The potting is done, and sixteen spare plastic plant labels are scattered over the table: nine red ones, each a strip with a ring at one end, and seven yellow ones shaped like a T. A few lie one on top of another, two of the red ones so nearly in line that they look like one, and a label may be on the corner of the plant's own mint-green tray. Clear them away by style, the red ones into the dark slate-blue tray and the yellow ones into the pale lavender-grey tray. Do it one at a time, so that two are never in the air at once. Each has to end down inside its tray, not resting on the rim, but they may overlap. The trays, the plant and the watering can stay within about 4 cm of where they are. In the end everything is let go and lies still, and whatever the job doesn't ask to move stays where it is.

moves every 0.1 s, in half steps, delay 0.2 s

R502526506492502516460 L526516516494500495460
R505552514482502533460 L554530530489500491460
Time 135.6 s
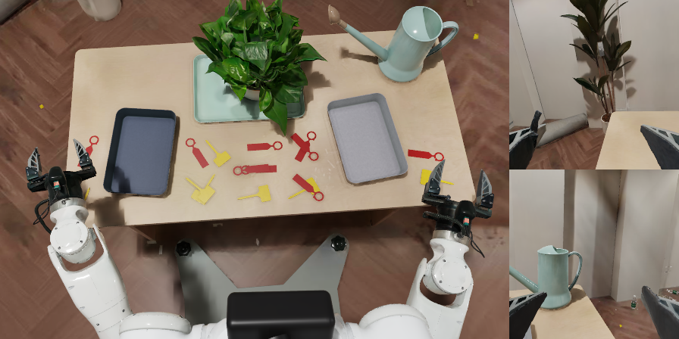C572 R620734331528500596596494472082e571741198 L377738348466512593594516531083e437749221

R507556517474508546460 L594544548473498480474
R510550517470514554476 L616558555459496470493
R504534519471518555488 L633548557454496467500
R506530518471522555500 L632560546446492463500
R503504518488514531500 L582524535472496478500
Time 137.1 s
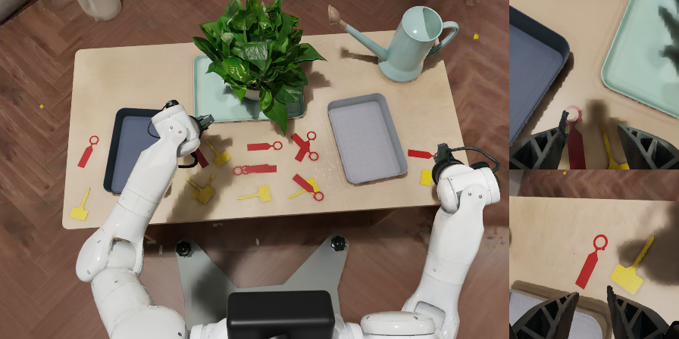C572 R619766343517587547525542413024e594740245 L456774368499594533588486545042e421726277

R574544501441572508500e547358634 L483504497495498506500
R570526521455564503500e497392640 L494500499
R555502525474542499500e487432595
R535484521492520496500e492464547 Le495486504
R509486513 Le495486504
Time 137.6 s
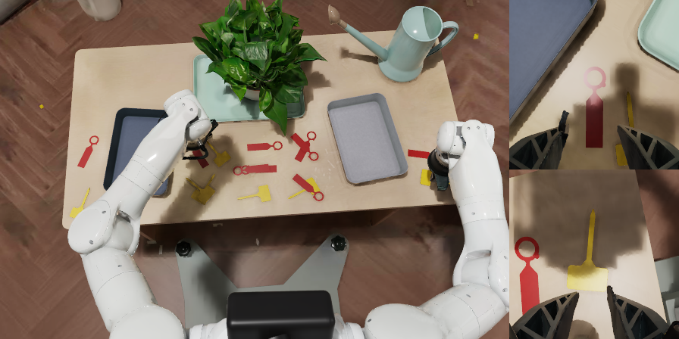C572 R623782343512599499478501402024e614712265 L455779362493599512584500554042e421713288

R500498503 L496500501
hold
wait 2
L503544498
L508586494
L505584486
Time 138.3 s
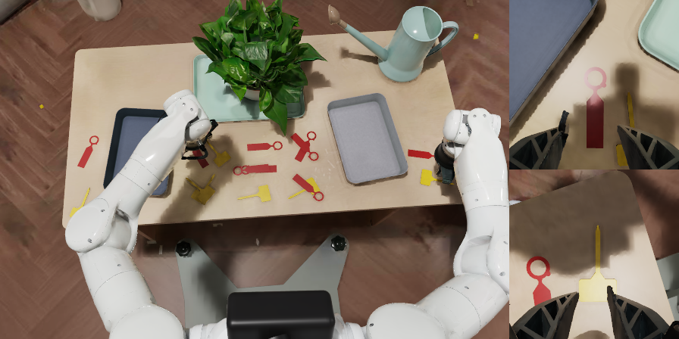C572 R626780345514599496473500404024e613708270 L455781363493599512584499554042e421712288

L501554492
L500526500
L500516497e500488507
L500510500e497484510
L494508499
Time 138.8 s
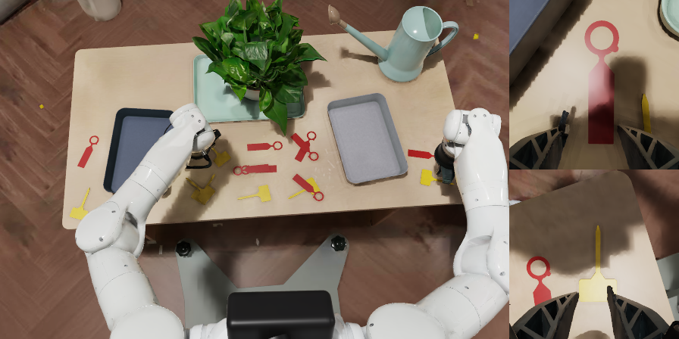C572 R626780345514599496473500404024e613708270 L457794361493599512584499555042e424716287

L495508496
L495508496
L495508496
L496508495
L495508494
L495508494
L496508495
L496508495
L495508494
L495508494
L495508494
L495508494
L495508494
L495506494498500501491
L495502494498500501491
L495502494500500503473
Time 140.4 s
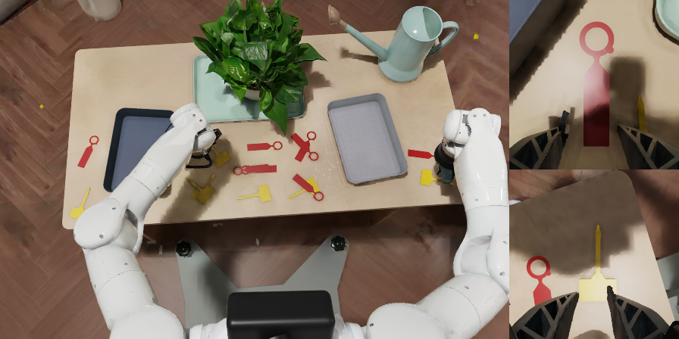C572 R626780345514599496473500404024e613708270 L457795362493599513584499554040e423714288

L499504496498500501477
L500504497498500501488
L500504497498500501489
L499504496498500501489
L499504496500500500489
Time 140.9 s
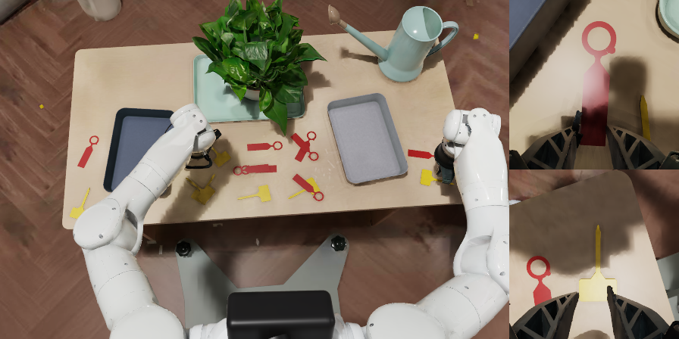C572 R626780345514599496473500404024e613708270 L456795362492599512584500554022e423714288

L500488497
L500474497
L501440502
L500416503e477456509
L502442506e484464509
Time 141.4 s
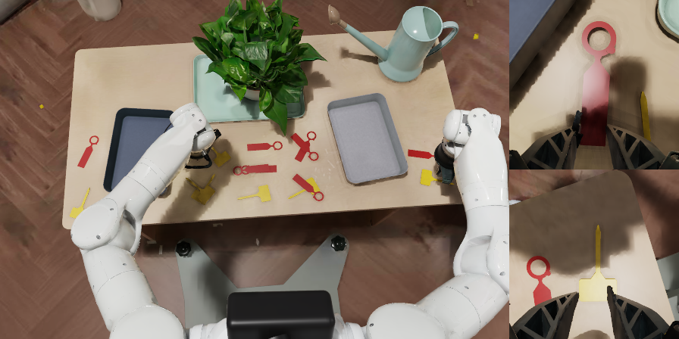C572 R626780345514599496473500404024e613708270 L456791361492599511584500554022e422713288

L498482504
L499502496
hold
hold
L475492496
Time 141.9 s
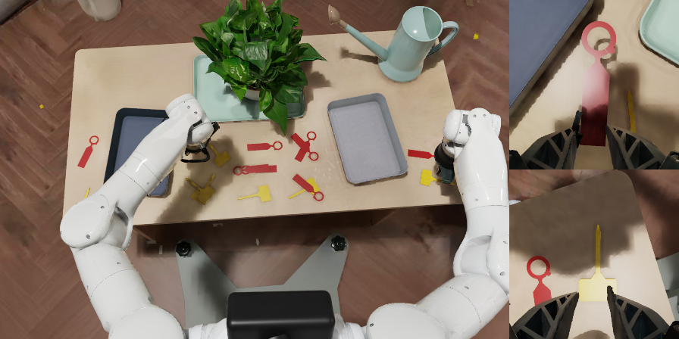C572 R626780345514599496473500404024e613708270 L456782362493599512584500555022e418707288

L448482493
L405478492
L383480488
L373500488e445472458
L380518488e459480463
L410546488
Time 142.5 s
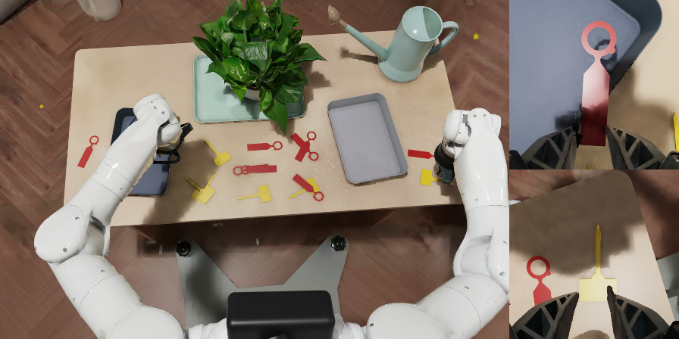C572 R626780345514599496473500404024e613708270 L433779359493599513584499554022e409704282

L443568492
L480566492
L492548496
L502524499
L499510498
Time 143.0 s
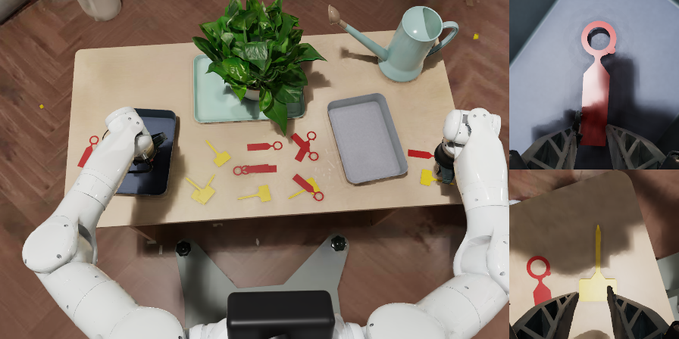C572 R626780345514599496473500404024e613708270 L420791358492599512584500554022e405705277

hold
hold
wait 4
R522540486 L500500500498500501516
R547580473 L500500500498500501516
R535578470 L507468500500500500511
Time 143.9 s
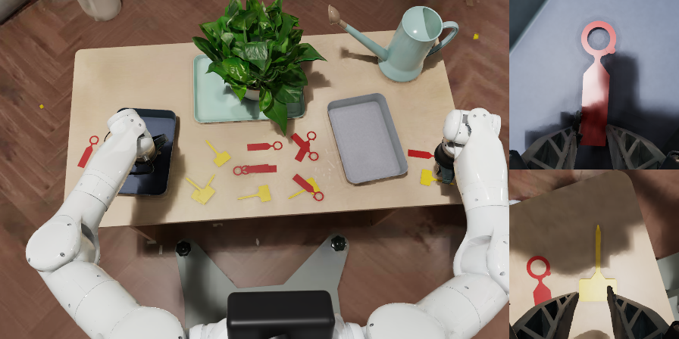C572 R627781345514599497474501404024e613708270 L420793357492599512584500554024e406705278

R510552483 L514436499
R498528497 L560430498502498499505
R500518497 L605444491502496499505
R500510497 L641470487502498499500
R500508497e504490502 L648486487502496499500
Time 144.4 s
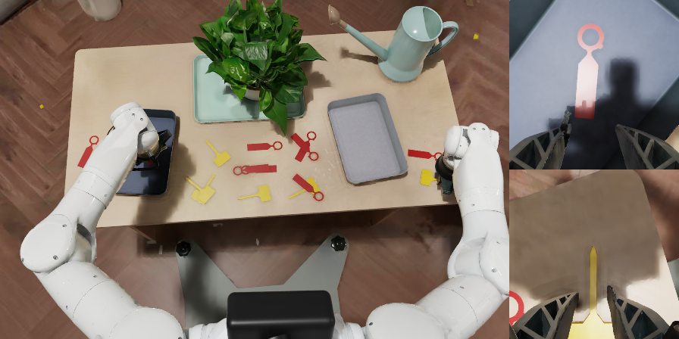C572 R632794342513599497473500404024e611712269 L427783356491599511582501557040e405703279

R500506497e505486504 L652496482500494497500
R500500500500500500500 L500500500500500500500
R500500500 L500500500500500500500
L503498498500488503500
L542496497
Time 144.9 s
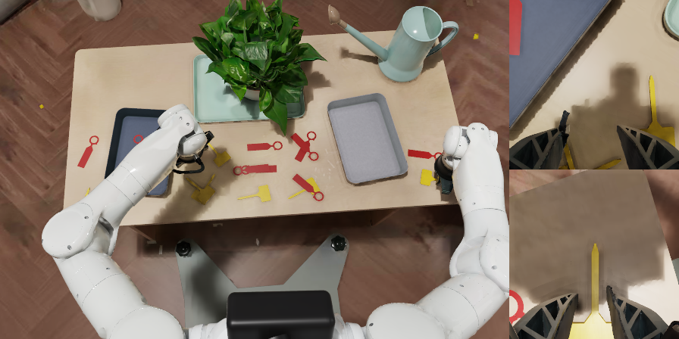C572 R632795342513599497473501404023e612710270 L450781354491599511580500559041e412706284

hold
L497498500
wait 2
R504502495497498500491 L522498496
R507504493497498500491 L545498494
R505504494497500500480 L588498488500498500500
R504504495499500498484 L610496485500494500500e551494540
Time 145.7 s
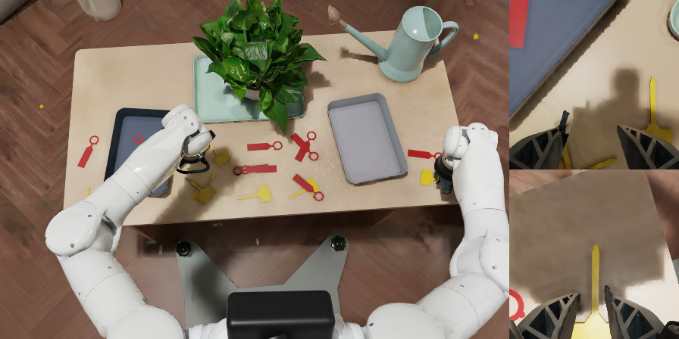C572 R632795342513599497474501404018e612710270 L456781353491599511579501562041e415706286

R501488494 L626496483500494497500e562492544
R501474494 L618496486501494502500
R502440499 L612498484500494500500
R502414503 L607496487500494500500
R506438508 L575498491e556484526
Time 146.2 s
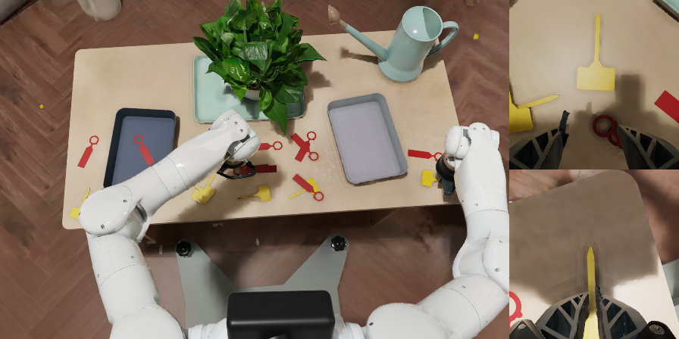C572 R632792340514599496474499403005e613709269 L484780349490599510575500567041e429707295

R505476506 L554498493e540476521
R498496501e502486503 L518498502
Re502486503 L507500500
R507492503
R504494505
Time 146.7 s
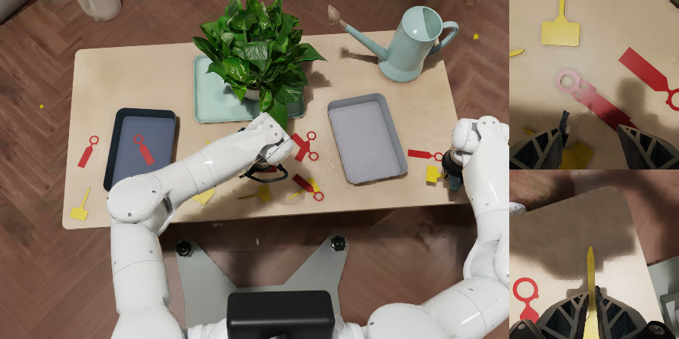C572 R632783341513599496474500403005e616705268 L499780347490599510573501568041e440705300

R502496503
R501496502
R501496502
R501496502
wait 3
R477490509500496500496 L535498497500496500500
R454482516500492500496 L570498491
R415480529501476502496 L614498484500496500500
R388484536500464503496 L633498483500490500500
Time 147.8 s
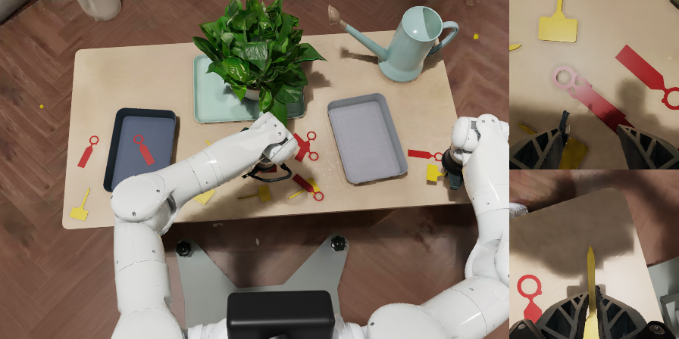C572 R630781342514599497475500403005e616704268 L503780347490599510572500570041e444705300

R374490541500454503496 L610498485500494500500e602482505
R373496542500450500496 L575498491500496500500e573478502
R378512539500456500496 L528500502
R383528535501460502496e461508545 L509500499
R419550524500474500496e466508535
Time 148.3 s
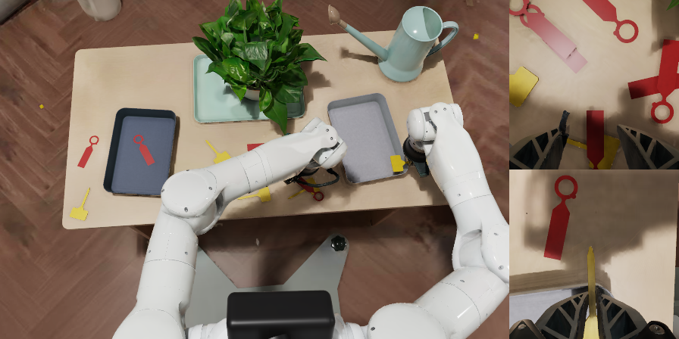C572 R603779351514599501509500400005e611706275 L529779344490599509568500573041e466703302

R453562514499486498496
R480558507
R492548499
R498526497 Le501488504
R498510497 Le502488503
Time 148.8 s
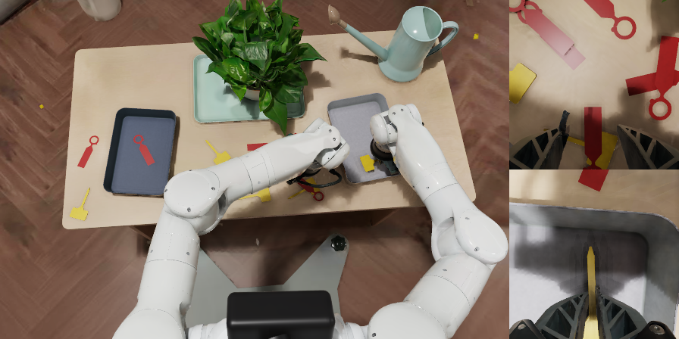C572 R588790355513599504525500403005e603709281 L529779344490599509568500574041e467702302

L498500504
hold
hold
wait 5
R500500500500500500516 L502540496
R500500500500500500516 L503580493500498500500
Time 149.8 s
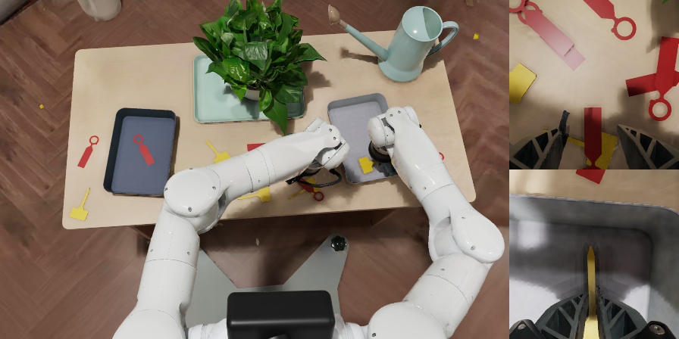C572 R588793355513599503526500403005e603710282 L529779344490599509568500574041e468702302

R500464497500490500540 L499578491
R502428496500480500540 L498554497
R505418489503470500534 L498528501
R506430478503466500515e546452472 L498516497
R507462483502480499505e530460483 L500506500501500502491
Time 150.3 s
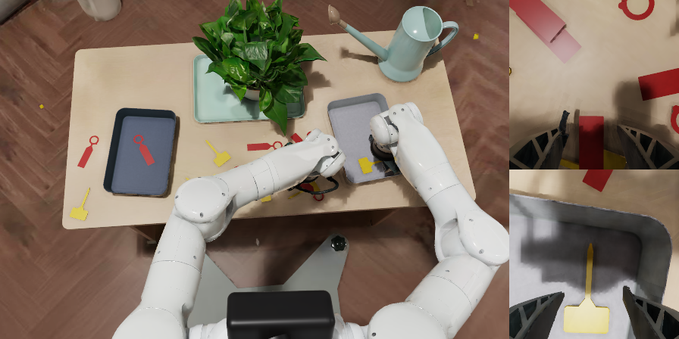C572 R588785354513599504536499407056e605707280 L530793343490599509567500574041e471708300

R509482499 L500504500501500502491
R501494502 L500502500500498500473
L498502501500498500477
L499502498500500500489
L499502498500500500489
